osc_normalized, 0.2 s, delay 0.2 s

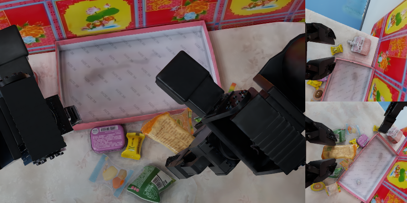R 401 -36 78, 29 25 -93, 66 -75 0, 37. L 471 185 65, 32 10 -94, 29 -96 0, 39. Camera 171 57 790, 41 -7 -91, -16 -99 0

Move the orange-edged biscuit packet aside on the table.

[-0.119, -0.134, -0.093, 0.004, 0.000, 0.039, 0.24, 0.000, 0.000, 0.000, 0.000, 0.000, 0.000, 0.08]
